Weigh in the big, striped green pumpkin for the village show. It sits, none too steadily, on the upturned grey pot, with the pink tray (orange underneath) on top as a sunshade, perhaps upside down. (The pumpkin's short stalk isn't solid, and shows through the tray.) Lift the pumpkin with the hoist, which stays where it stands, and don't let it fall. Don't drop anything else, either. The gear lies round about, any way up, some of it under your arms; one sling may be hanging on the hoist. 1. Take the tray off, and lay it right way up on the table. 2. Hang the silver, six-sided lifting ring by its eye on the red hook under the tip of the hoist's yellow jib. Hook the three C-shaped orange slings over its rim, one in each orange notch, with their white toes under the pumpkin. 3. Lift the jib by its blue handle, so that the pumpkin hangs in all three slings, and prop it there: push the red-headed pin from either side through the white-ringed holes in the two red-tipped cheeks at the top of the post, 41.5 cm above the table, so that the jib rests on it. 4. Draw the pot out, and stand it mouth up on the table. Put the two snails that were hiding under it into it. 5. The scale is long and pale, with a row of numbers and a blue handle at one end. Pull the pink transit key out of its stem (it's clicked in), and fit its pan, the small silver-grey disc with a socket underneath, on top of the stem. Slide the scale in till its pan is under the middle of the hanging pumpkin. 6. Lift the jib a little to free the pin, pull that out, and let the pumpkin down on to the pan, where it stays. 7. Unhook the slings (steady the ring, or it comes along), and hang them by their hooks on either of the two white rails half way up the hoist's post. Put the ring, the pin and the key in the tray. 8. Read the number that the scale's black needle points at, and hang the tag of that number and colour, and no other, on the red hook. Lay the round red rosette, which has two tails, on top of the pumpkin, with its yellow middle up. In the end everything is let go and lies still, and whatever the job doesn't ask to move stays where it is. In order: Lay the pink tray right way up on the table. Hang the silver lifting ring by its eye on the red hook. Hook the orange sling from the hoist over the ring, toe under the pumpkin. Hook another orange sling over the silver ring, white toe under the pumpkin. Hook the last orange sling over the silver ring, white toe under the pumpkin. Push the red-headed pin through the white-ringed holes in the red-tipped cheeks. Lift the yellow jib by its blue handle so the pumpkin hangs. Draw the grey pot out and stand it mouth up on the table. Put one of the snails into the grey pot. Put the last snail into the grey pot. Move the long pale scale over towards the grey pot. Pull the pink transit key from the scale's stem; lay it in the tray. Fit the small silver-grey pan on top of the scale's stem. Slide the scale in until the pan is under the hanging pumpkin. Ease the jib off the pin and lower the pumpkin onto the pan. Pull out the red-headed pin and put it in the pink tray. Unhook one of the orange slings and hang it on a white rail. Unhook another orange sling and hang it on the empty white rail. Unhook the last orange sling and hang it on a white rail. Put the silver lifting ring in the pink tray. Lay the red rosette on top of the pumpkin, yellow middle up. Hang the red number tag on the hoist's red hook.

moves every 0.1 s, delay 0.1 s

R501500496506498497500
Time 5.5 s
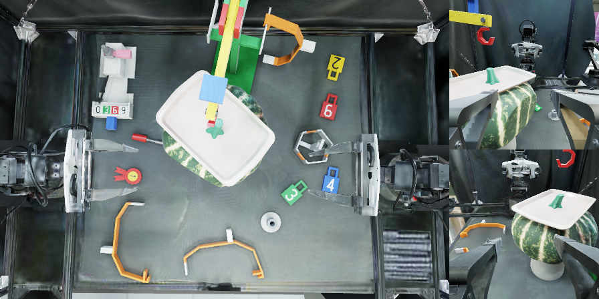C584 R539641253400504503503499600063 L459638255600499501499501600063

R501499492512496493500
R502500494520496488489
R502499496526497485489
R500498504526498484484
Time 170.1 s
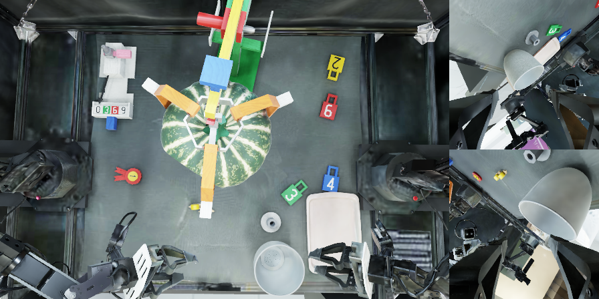C584 R547670204419558509537563431048 L479661203578563502454559434062

R467490510538482501493 L470471519533525494500
R462492506538481500490 L473473518534525494500
R458494504538481499493 L474475517535525494500
R454498502537480499490 L477478516535525493500
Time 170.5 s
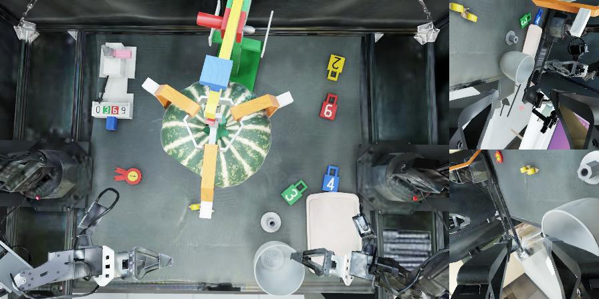C584 R535666208416552516548585477036 L469648211583555500446582481062

R452501501537479498493 L479479514535525492500
R451506502537479498500 L482481511535524492500
R450510503536478498500 L484481509535524491500
R450516506536478497500 L486483506535524490500
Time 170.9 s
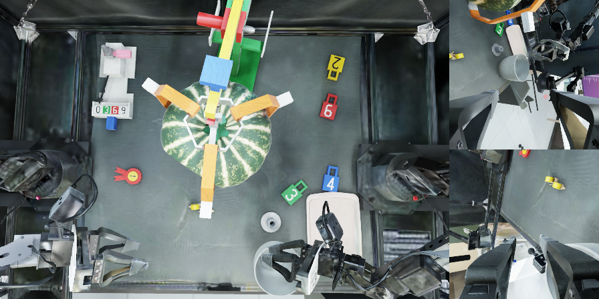C584 R519666209413546516549582530027 L461638216588547494457584533062

R451520509536478496500 L487484504535524490500
R455527513537478494500 L489488501535523489500
R458531516537478494500 L490489499535523488500
R462537522536478493500 L492493496535523488500
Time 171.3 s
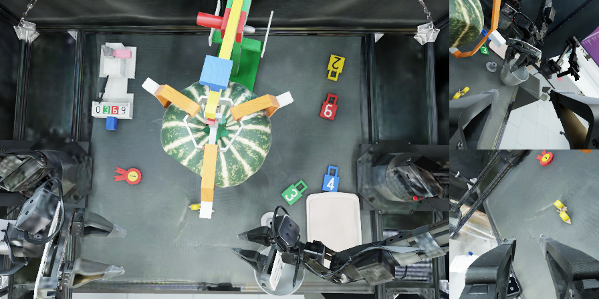C584 R503674214412545513539555574027 L456630220592538486485565574062

R465542525536478491500 L492496494535523487500
R471546528533480490500 L492501492534521486500
R476549528530481490500 L493505492533520486500
R484545519520486493500 L494509491530518487500
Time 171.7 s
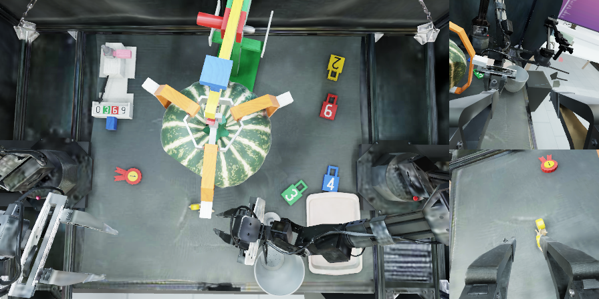C584 R492690223414551510520514597027 L452626219592529474518528594062

R490538511511492496500 L495511490526515489500
R495519501505496499500 L498511493516509494500
R496503496502498501500 L501509494508504498500
R497496495 L503508495504501501500
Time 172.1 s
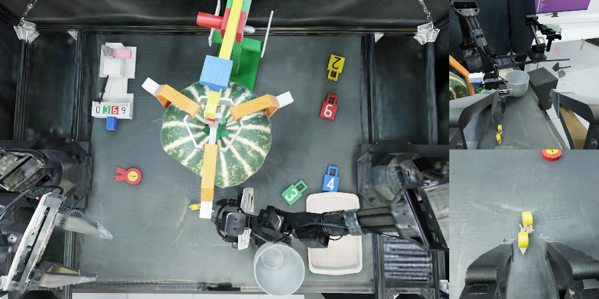C584 R489701228416554509511499599027 L449626218591524466535501594062

R497497496 L504509495503500502500
R498497497 L504507495503501501500
R498498497 L504507495503501502500
R499498497 L504508495503500502500
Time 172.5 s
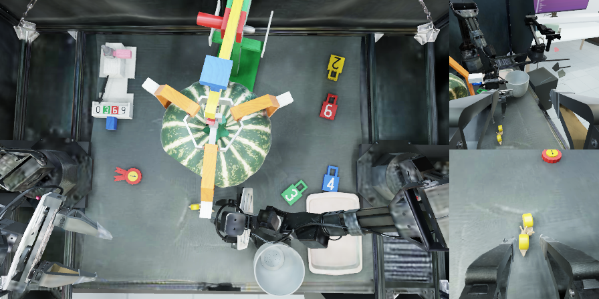C584 R489700228416553509510499599027 L449627218590524465536500593062

R499498497 L504508496
R499498498 L504506496
R499498497 L504507494
R499499497 L504507494
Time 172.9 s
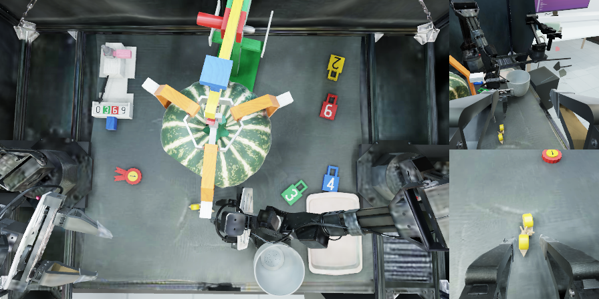C584 R489700228416553509510499599027 L449627218591525466535500594062

R499498497 L504506494
R499498498 L503506494
R499498497 L504507494
R499498497 L504506494
R498498497 L504507494
R499498497 L504507493
R499498497 L504506494
R499498497 L503506494
R499498497 L503507494
R499499497 L503507494
R499498497 L504506494
R499498498 L504506494
R499498497 L504507494
R499499498 L503507494
R499498498 L503506494
R498507497 L502504495
R498514496 L501503496
R497515495 L500502496
R498513495500500500500 L500500496
R498508495 L501500495
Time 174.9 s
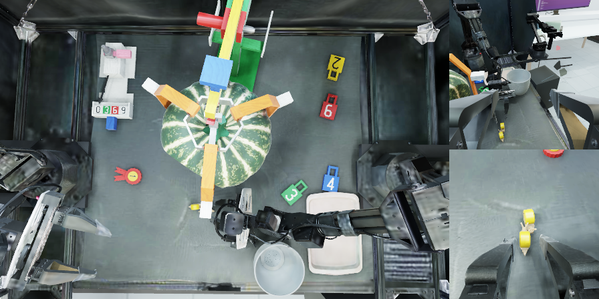C584 R488705227416554509511499599027 L448627219591526467535500594062

R498507497 L502501494
R498507498 L502501493
R498508499 L503501494
R497507500 L503501493
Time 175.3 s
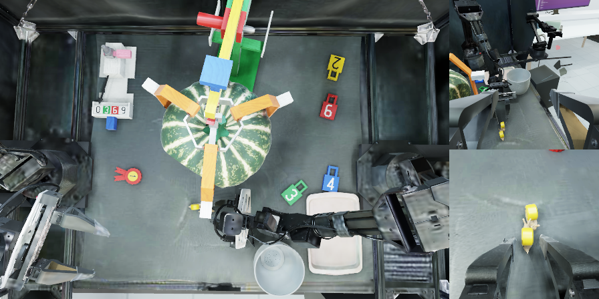C584 R488707227416554509511499599027 L448627219591526466535499594062

R497505500 L504501494
R498501500 L503501494
R498496500 L503501494
R499496500 L503501494
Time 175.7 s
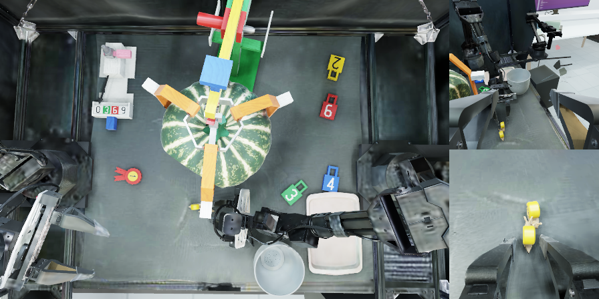C584 R488709227416554509510499599027 L448627219591526466535499594062

R499497500 L504501494
R498496500 L504501494
R499497500 L503501495
R498496500 L503501495
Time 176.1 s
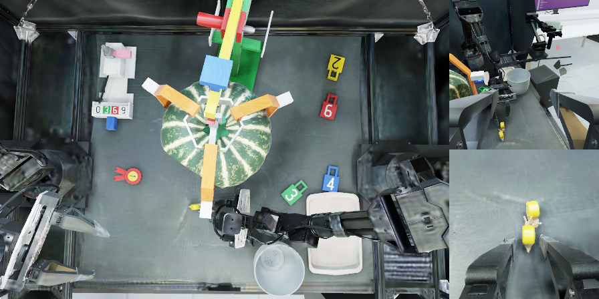C584 R488709227416554509510499599027 L448627218590526466535499594062

R498496500 L503501495
R498496499 L503501496
R499497500 L503501496
R499497500 L503501496
R499497500 L502501496
R499497500 L502501496
R499497500 L503501496
R499497500 L503501496
R499497500 L503501496
R499497499 L502501496
R499497500 L502501495
R499498499 L502501496
R500498500 L502501496
L503501496
L503501496
L503501496
L502501495
L502501496
L503501496
L503501496
L503501496
R500502500 L502501496
R500504501500501500500 L502501496
R501505501500501499478 L503502496
R501505501500501499478 L503501496
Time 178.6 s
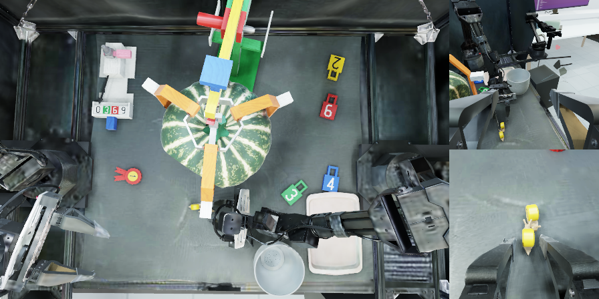C584 R487708227416553510511499599022 L448627218590526466535499594062

R501505500500500499490 L503501496
R501505499500500499494 L502501496
R501505500500500499494 L502501496
R501505499500500499494 L502501497
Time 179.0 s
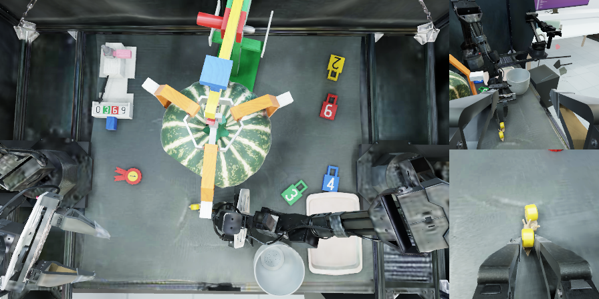C584 R487708227416553510512500599013 L448627218590526466535499594062

R502494497 L502501497
R503483493500499500490 L502501497
R503477490 L502501497
R504478490 L502500498
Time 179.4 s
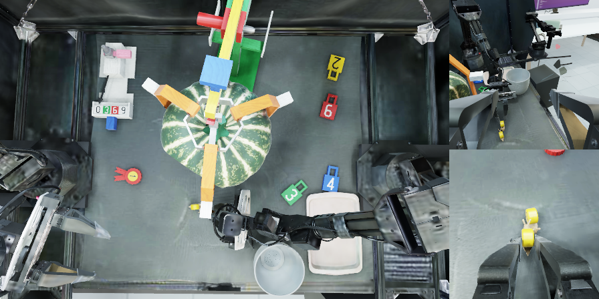C584 R487705226416553510512500599013 L448627218590526466535499594062

R504488494 L502500498
R503497497 L501500498
R502504500 L502501498
R502507500 L502501498
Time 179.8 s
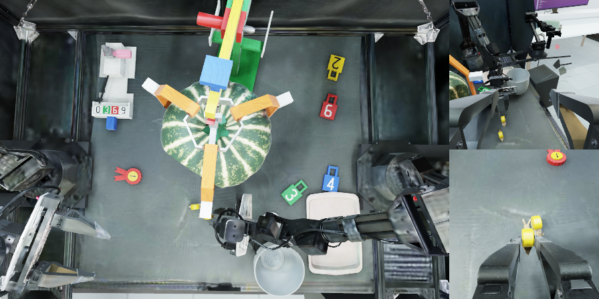C584 R488700224415552510511500599013 L448627218590526466536499593062

R502508500 L502500498
R503507501 L501500498
R503508501 L502500498
R503508501 L502500498
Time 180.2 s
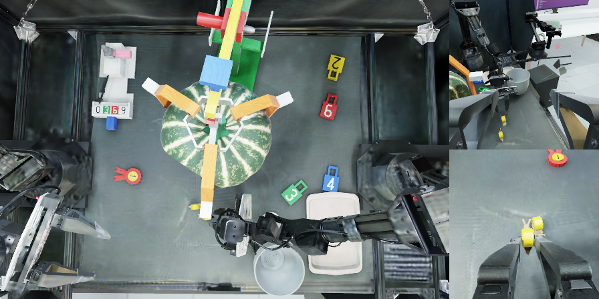C584 R488699224415552509511500599013 L448627218590526466536499593062

R503509501 L501500498
R503508501 L501500498
R503508501 L501500498
R503508501 L502501499
R503508501 L502500498
R503508501 L501500498
R502505501 L502500498
R501503500 L502500498
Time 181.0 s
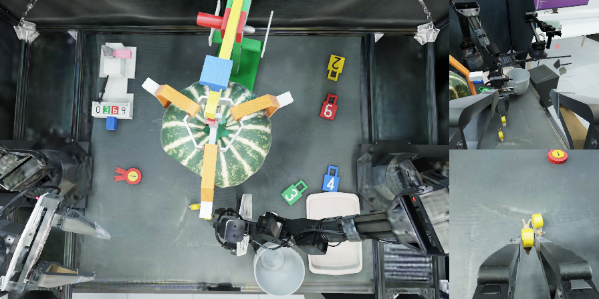C584 R488701224415552509511500599013 L448627218590526466536499593062

R501502500 L501500498
R501502500 L501501498
R501502500 L502501499
R501502500 L502500498
L501501498
R501502500 L502500498
L502500498
L502500498
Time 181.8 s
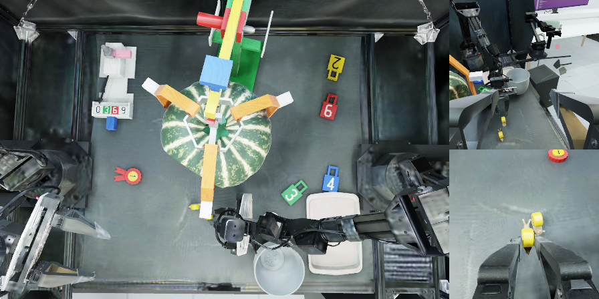C584 R488701224416553509511500599013 L448627218590526466536499593062

L501501498
R500484500 L501501498
R499470499 L502501498
R501450490498494500490 L502501499
R503440480497487500490 L502501498
R514451465496475498490 L501501498
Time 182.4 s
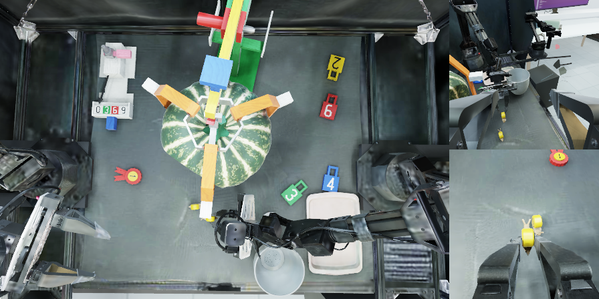C584 R490694222417556505505498600013 L448627218590526466536499593062

R524467456497467495490 L501501498
R527477456502462492490 L501501498
R526481461507461490490 L501500498
R522475473513463489490 L502501499
